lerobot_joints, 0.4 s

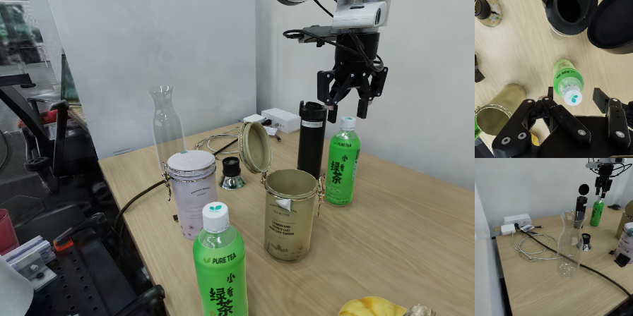R joints 9 32 -27 -95 16 123 94, 658 -158 209, 0 0 -100, 88 -48 0, 67. Camera 126 -414 394, 58 68 -44, 74 -67 -5
{"j1.pos": 9.1, "j2.pos": 31.8, "j3.pos": -26.9, "j4.pos": -94.9, "j5.pos": 15.8, "j6.pos": 123.1, "j7.pos": 94.2, "grip.pos": 75}

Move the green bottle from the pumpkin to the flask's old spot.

{"j1.pos": 10.5, "j2.pos": 25.8, "j3.pos": -29.0, "j4.pos": -91.1, "j5.pos": 12.7, "j6.pos": 113.8, "j7.pos": 95.7, "grip.pos": 100}
